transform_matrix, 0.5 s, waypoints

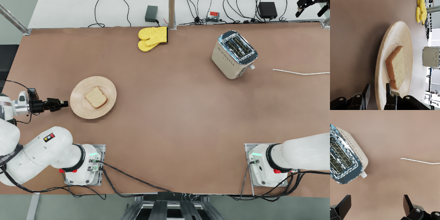R 574 -580 424, -6 -3 -100, -5 -100 3, 88. L 319 677 58, 30 -82 -49, 17 -46 87, 31. Camera -23 27 935, 32 3 -95, 0 -100 -3
right matrix: 0.997 -0.048 -0.061 0.574 -0.049 -0.998 -0.027 -0.580 -0.060 0.030 -0.998 0.424; gripper: 0.088
left matrix: 0.939 0.175 0.296 0.319 0.344 -0.460 -0.819 0.677 -0.007 0.870 -0.492 0.058; gripper: 0.031

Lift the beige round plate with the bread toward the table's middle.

right gripper: 0.089
left matrix: 0.941 0.177 0.287 0.335 0.337 -0.472 -0.815 0.634 -0.009 0.864 -0.504 0.029
